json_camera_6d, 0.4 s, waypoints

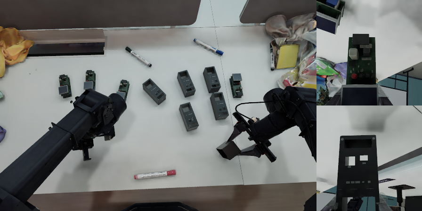R 235 131 643, -56 57 61, 57 79 -21, 39. L -267 90 643, -67 25 70, 17 97 -18, 34. Camera 756, 1 -38 -93
{"right": {"position": [0.235, 0.131, 0.643], "rotation": [0.603, -0.229, 0.764, 0.573, 0.791, -0.215], "gripper": 0.039}, "left": {"position": [-0.267, 0.090, 0.643], "rotation": [0.722, 0.008, 0.692, 0.166, 0.969, -0.184], "gripper": 0.034}}

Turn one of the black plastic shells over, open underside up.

{"right": {"position": [0.242, 0.145, 0.674], "rotation": [0.591, 0.061, 0.804, 0.383, 0.856, -0.347], "gripper": 0.000}, "left": {"position": [-0.282, 0.113, 0.684], "rotation": [0.639, 0.256, 0.725, 0.048, 0.928, -0.370], "gripper": 0.000}}
